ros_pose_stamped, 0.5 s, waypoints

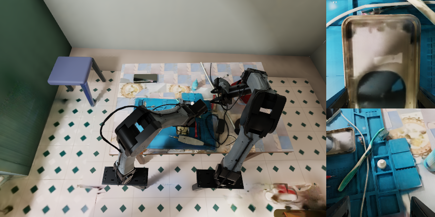R 390 -206 114, 13 75 -65, 98 -17 -1, 59. L 281 -53 36, 36 -1 -93, -1 -100 0, 67. Camera -92 36 865, 47 2 -88, 3 -100 -1
right_pose: {position: {x: 0.3899, y: -0.2058, z: 0.1143}, orientation: {x: -0.696, y: -0.582, z: -0.320, w: 0.273}}
right_gripper: {position: 0.0594}
left_pose: {position: {x: 0.2812, y: -0.0535, z: 0.0365}, orientation: {x: 0.983, y: -0.006, z: 0.185, w: 0.003}}
left_gripper: {position: 0.0673}

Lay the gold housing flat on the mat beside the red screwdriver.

right_pose: {position: {x: 0.3899, y: -0.2058, z: 0.1143}, orientation: {x: -0.696, y: -0.582, z: -0.320, w: 0.272}}
right_gripper: {position: 0.0604}
left_pose: {position: {x: 0.2827, y: -0.0509, z: 0.0388}, orientation: {x: 0.981, y: -0.001, z: 0.195, w: -0.001}}
left_gripper: {position: 0.0534}
